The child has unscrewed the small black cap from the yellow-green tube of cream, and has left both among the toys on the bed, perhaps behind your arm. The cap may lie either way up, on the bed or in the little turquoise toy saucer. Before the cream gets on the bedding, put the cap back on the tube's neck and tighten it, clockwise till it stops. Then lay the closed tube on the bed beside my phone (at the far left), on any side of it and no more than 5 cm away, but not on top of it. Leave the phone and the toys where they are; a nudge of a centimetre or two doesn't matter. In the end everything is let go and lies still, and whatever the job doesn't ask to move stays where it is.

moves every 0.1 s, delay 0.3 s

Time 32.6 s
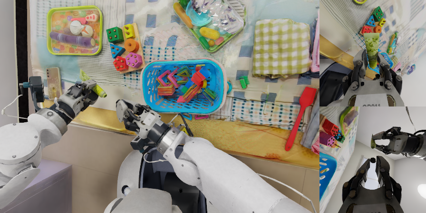C609 R431617235414496552477414455015e543563186 L415621249507586550554455571028e353555159

R497500501e494494508 L508497500502498498490e497492508
R497500500 L505497501
R498500500 L506498499501499499490
R498500501 L506498499
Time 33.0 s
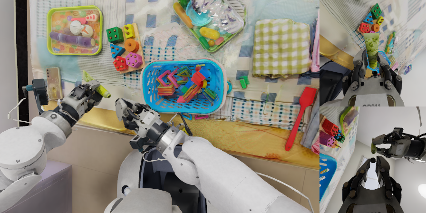C609 R431617236415496552476414455015e542562187 L419620249507585552550452572028e354555160

L505499500e498493506
L502500500e497492507
L498500501
hold
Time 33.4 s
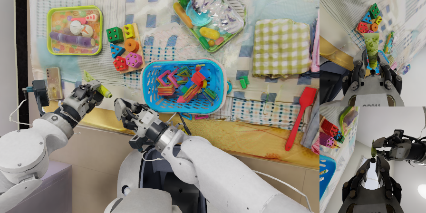C609 R430617236414496552476414455015e541562188 L421619249508584553549450572028e353554161

hold
hold
R498499501
R496499503500500499490
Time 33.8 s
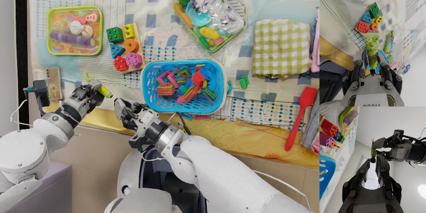C609 R430617236414496552476414455015e541562188 L421619249508584553549450572028e353552163

R496499504
R496498504
R496498504500501499490
R496498504
R497498502e497496505
Re498496504
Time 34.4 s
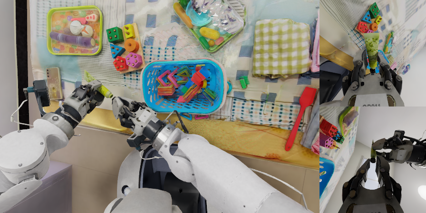C609 R429617238414497552475414455015e540561189 L421619249508584553549450572028e353552163

hold
hold
hold
hold
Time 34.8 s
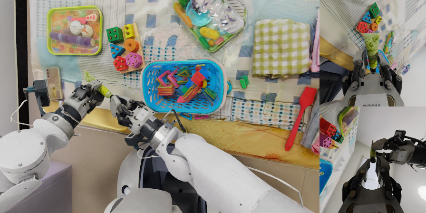C609 R427617238415498552475414455015e539560190 L421619249508584553549450572028e353552163

R499500501
R498500502
R496500503
R495500503
R496499502
R498499501
L502499500
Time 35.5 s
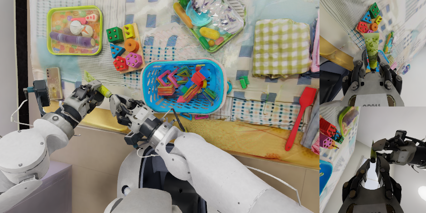C609 R427617239415498552475415455015e538560190 L421619249507584553549450572028e353552163

L502499500
L502499499
L502500499
L502500499
L502500499
L503500499
L503500499
L502500499
L502500499
L503500499
L503500499
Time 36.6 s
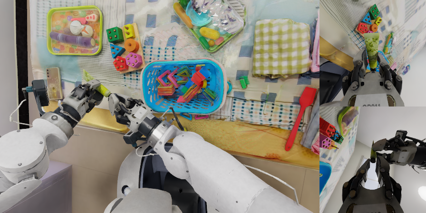C609 R426617240415498552475415455015e537561190 L420618250507584554549450572028e353552163

R499500500483500510507 L503500499
R499500500467500521500 L503500499
R501499500463501525500 L504500498
R501499500463501525500 L504500498
R501499500463501525500 L504500498
R501499500463501525500e507517480 L504500498
R501499500463501525500e507519478 L504500498
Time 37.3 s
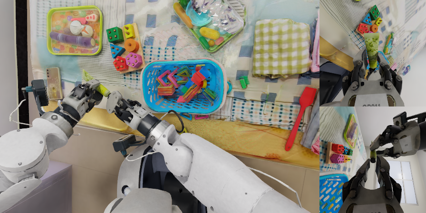C609 R425615239416497554502400499015e539563187 L420619250506584554549451572028e353552163

R501499500462502525500 L504500499
R500500500462502524500 L504500499
R500500500462501524500 L504500498
R500499500463501525500 L504500498
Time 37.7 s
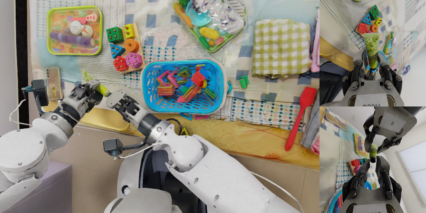C609 R425613239418497556537422551015e541569180 L420619250506584554549450572028e353552163

R501500500463501525500 L504500499
R500500500462501525500e497514479 L502501499
R500500500462501524500e496514479 L502501499
R501500500462502525500 L502501499
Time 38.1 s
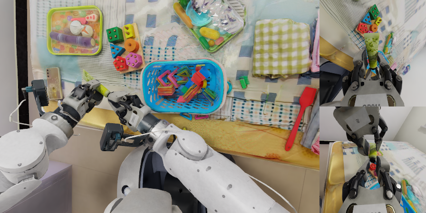C609 R426611241419500559557480579015e541574174 L420618250507584554549450572028e353552163

R501500500462501525500 L502501499
R500501499462501524500
R500501499463501524500
R500501499463501524500
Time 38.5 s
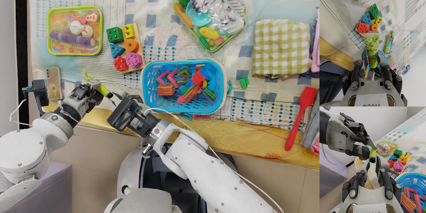C609 R427610243419503559554546571016e540579167 L420618250507584554549450572028e353552163

R500501499463500524500e490510482
R500500499463500525500e488510480
R500500500462501525500
R501501498479501514507
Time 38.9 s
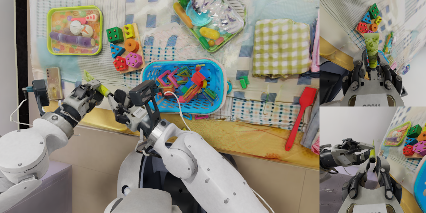C609 R428612244418506557528591530016e538582162 L420618249507584553549450572028e353552163

R503500497495500503500
R502500497
R501500498
L497500501
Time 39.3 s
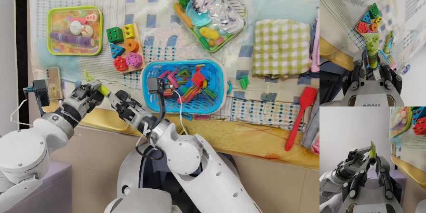C609 R429613245417507556502600491016e534584156 L421619249508584553549450572028e353552163

L497500501
L497500501
L497500501
L497500501
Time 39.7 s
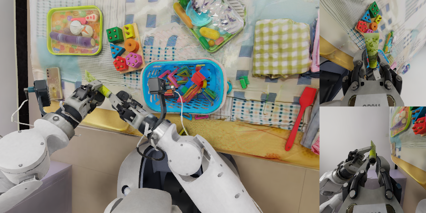C609 R430613245417507556502600490016e535584156 L422619249508584553549450571028e353553163

L497500501
L497500501
L497500501
L498500501
L498500501
L498500501
R499500500500500500519 L498500501
R499500500500500500519 L498500501
R500500501500500500512
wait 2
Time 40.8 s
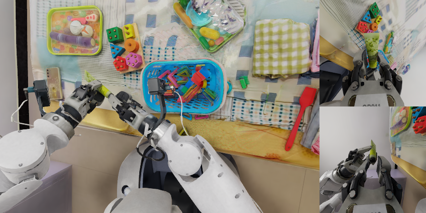C609 R429613244417507555502600490027e535584156 L421619249508584553549450572028e353552163

R501501502
R501501502
R505501498 L487503503500502501490
R509500495 L472506506499504503490
R512501494 L462508507499504504490
R515501493 L465510502498506505490
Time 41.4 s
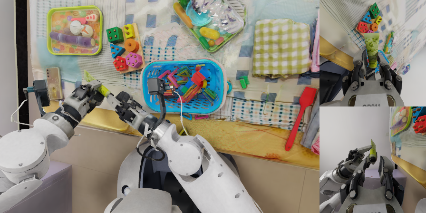C609 R429613244417507555502600490034e535584156 L420619249508584553549450571028e352552163

R518501492 L465514496497507506490e483475501
R520501491 L464515495497507506490e485475501
R513501496 L476509497498505504490
R511501497 L477509496498505504490
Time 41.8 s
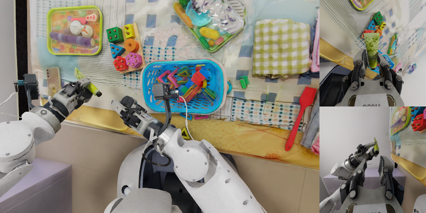C609 R434613240416507554502600491034e540584153 L408623250508586551558454568028e346545162

R513499495 L473512495498507505490
R517501493 L463515493497507506490
R511501497 L477509496498504503490
R508501499 L477509496498504504490
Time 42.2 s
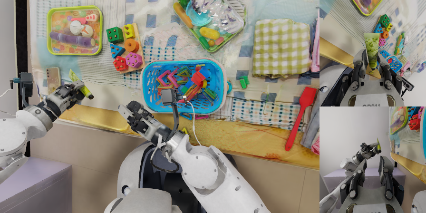C609 R439613237416507554502600490034e544583150 L398627248507588548567460563028e342538162

R508500499 L473512494498507505490
R509501498 L463516492497508506490
R506501499 L477510495498504504490
R504500501 L477509495498504504490
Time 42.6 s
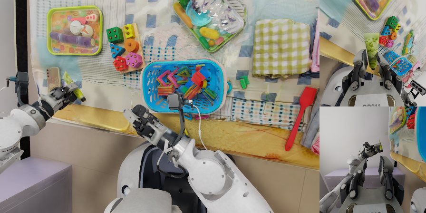C609 R442613235416507554502600490034e548582148 L387632246506589545574466558028e340534161

R503500503 L473512494497507504490
R503501503e498502496 L463516492497507506490
R502501502e498502496 L476509495498504504490
R502502502 L478510494498504504490
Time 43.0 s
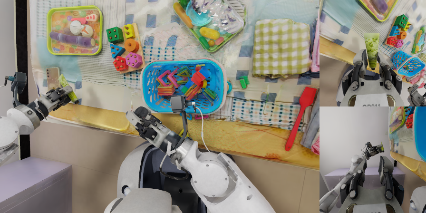C609 R443613234416507554502600490034e549582147 L377637243505591541582472551028e338532160

R502502502 L473512495498507505490
R502501502 L465516491497507506490
R502501502 L477510495498504503490
R502501502 L477511495498504503490
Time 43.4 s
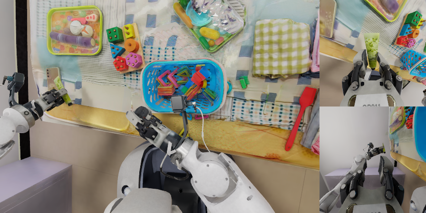C609 R444613234417507555502600490034e549582147 L367642241503592538587479544028e338531160

R502501502 L473514494497507505490
R502502502 L466518491496508506490
R501501501 L480510496498504504490e502507498
L479512496498504504490e503509499
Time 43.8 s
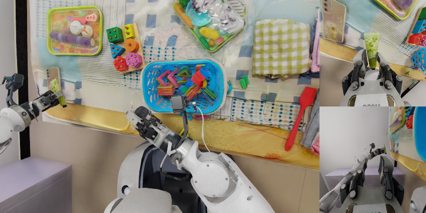C609 R444613234417507555502600490034e549582147 L356647238501593535592486536028e338531160

L477517494498506504490
L471520491497506505490
L481514493497504503490
L489515496498504503490
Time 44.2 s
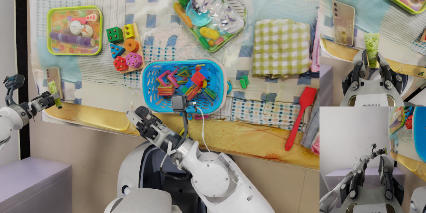C609 R444613234417507555502600490034e549582147 L348651237498594533595491529027e339533160

L494517498499504503490
L496517497498504503490
L496513498498503502490
L496511498499502502490
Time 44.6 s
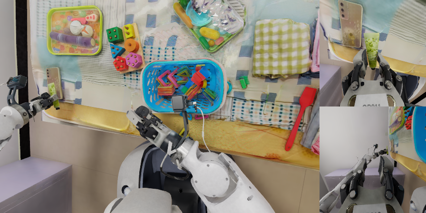C609 R444613235417507555502600490034e549582146 L339658234495595531598498521027e342537163

L497509498
L498508498499502501490
L498507499
L497507498499502501490
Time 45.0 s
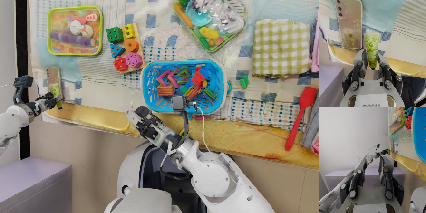C609 R444613235417507555502600490034e549582146 L337663234494595529598501517027e345540165

L498507498
L499506498499501501490
L499503499
hold
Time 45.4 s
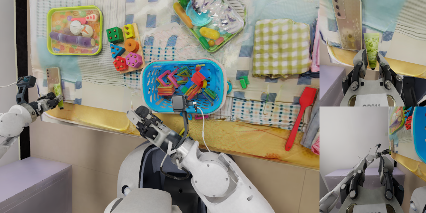C609 R444613235417507555502600490034e549582146 L337666234493596529599502515027e347542166

hold
hold
hold
hold
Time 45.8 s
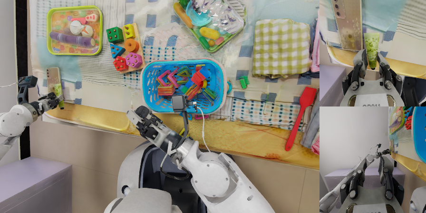C609 R444613235417507555502600490034e549582146 L336667233493596528599503514027e348543167

hold
L500508501
L500515501
L500516500
L498512501
L498510501
L499507501
L499506501
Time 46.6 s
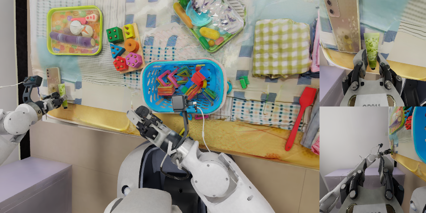C609 R444613235417507555502600490034e549582146 L337672234493596528599503513027e353548168

L499506501
L500506500
L500506500
L500505501
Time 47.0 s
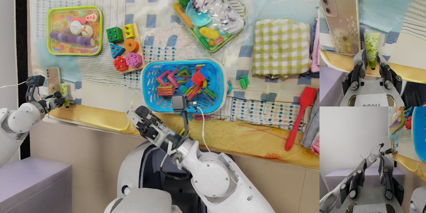C609 R444613235417507555502600490034e549582146 L336675234493596528599503513027e356551170

L499503501
hold
hold
hold
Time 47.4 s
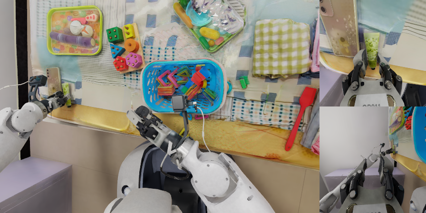C609 R444613235417507555502600490034e549582146 L337677234493596528599503513027e361554171

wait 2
L501500499500500500515
L501500499500500500515
L499500500500500500513
L497499501
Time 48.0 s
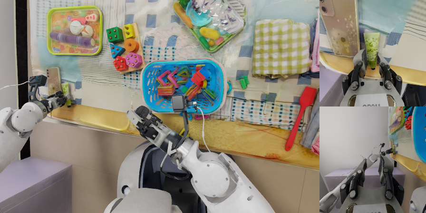C609 R444613235417507555502600490034e549582146 L336677234493596528599503514028e362555171

hold
hold
hold
L500494499
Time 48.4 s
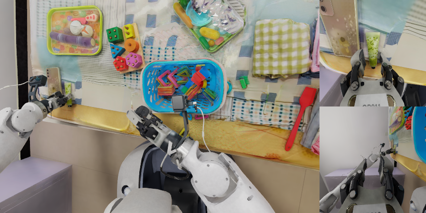C609 R444613235417507555502600490034e549582146 L336677234493596528599503514041e361554171

L500488498
L501475497
L504466495
L509457492
L513454489
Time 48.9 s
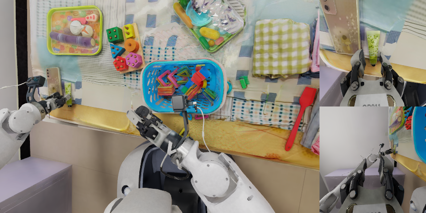C609 R444613235417507555502600490034e549582146 L336674233493596527599504514041e355549169

L511472493
L505490498
L501499500
L498499500
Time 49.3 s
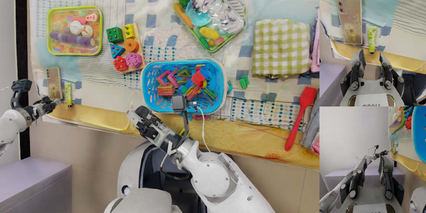C609 R444613235417507555502600490034e549582146 L339658230493596528599503514041e341536162

L498500500
hold
hold
hold
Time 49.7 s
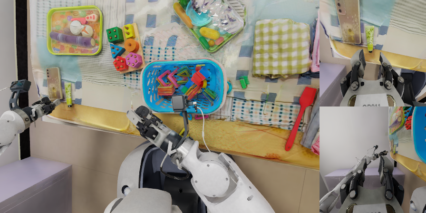C609 R444613235417507555502600490034e549582146 L340657229494596528599503514041e339534161

hold
hold
hold
hold
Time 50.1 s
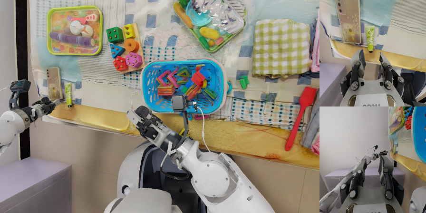C609 R444613235417507555502600490034e549582146 L340657229493596528599503514041e339534161

hold
hold
hold
hold
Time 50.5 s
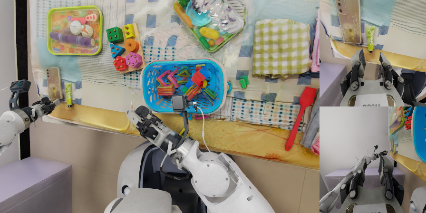C609 R444613235417507555502600490034e549582146 L340657229493596528599503514041e339534161

hold
hold
hold
hold
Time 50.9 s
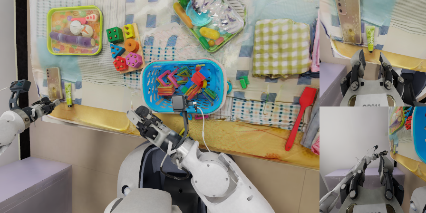C609 R444613235417507555502600490034e549582146 L340657229493596528599503514041e339534161

done
